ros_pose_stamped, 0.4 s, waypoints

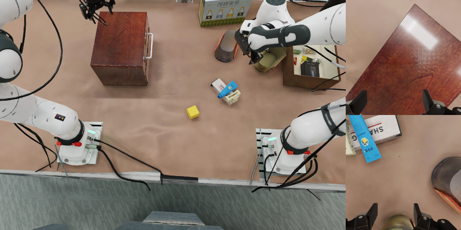R 422 -343 148, -3 -3 -100, 92 38 -4, 61. L 488 382 331, 0 0 -100, 63 -77 0, 88. Camera -248 27 1080, 34 2 -94, 4 -100 0
right_pose: {position: {x: 0.4225, y: -0.3435, z: 0.1479}, orientation: {x: -0.556, y: -0.831, z: 0.021, w: 0.002}}
right_gripper: {position: 0.0615}
left_pose: {position: {x: 0.4878, y: 0.3824, z: 0.3307}, orientation: {x: -0.942, y: -0.337, z: 0.001, w: 0.000}}
left_gripper: {position: 0.0879}

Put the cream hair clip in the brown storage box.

right_pose: {position: {x: 0.2389, y: -0.2820, z: 0.1285}, orientation: {x: -0.477, y: -0.879, z: 0.001, w: 0.001}}
right_gripper: {position: 0.0618}
left_pose: {position: {x: 0.4877, y: 0.3824, z: 0.3308}, orientation: {x: -0.942, y: -0.337, z: 0.001, w: 0.000}}
left_gripper: {position: 0.0883}
